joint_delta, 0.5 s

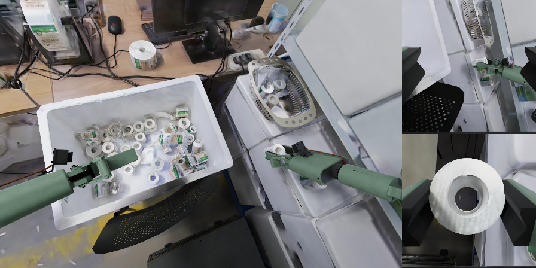R joints 60 100 -83 -119 140 -1 66, 441 -294 363, 49 -1 -87, 5 -100 4, 47. L joints 11 35 -28 -102 -122 35 -40, 532 139 521, 21 -92 -34, -27 -39 88, 74. Camera 424 89 880, 27 -28 -92, -35 -92 17

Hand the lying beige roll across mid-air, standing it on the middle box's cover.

R512491529499299549731488 L501503503501501502501501
